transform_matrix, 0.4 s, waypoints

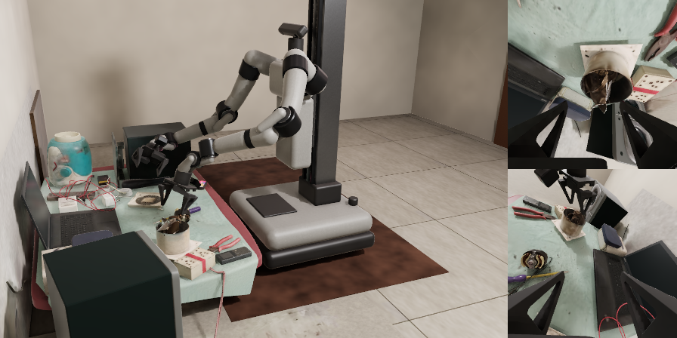R 596 -149 210, 31 87 -38, 85 -7 53, 89. L 568 151 166, 37 8 -93, -62 77 -18, 84. Base. Camera 888 1691 873, -35 -87 -34, -93 38 0
right matrix: -0.434 0.847 0.305 0.596 0.481 -0.068 0.874 -0.149 0.761 0.527 -0.378 0.210; gripper: 0.089
left matrix: -0.696 -0.615 0.371 0.568 -0.636 0.768 0.080 0.151 -0.334 -0.180 -0.925 0.166; gripper: 0.084
base: 0.000 0.000 0.000

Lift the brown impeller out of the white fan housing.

right matrix: -0.491 0.792 0.362 0.565 0.440 -0.134 0.888 -0.131 0.752 0.595 -0.283 0.226
left matrix: -0.695 -0.616 0.371 0.568 -0.637 0.767 0.080 0.151 -0.334 -0.181 -0.925 0.166
